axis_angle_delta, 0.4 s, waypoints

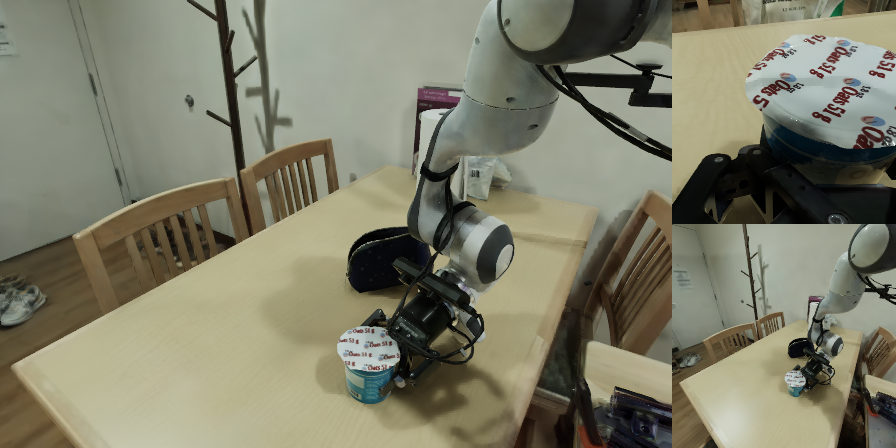R 436 -21 29, 35 87 -34, 93 -37 0, 72. Camera 229 396 538, 47 -76 -46, -85 -52 -2

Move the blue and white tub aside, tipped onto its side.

position: 0.0 0.0 0.3; rotation: 0.99 0.10 -0.01 0.2; gripper: 3.2
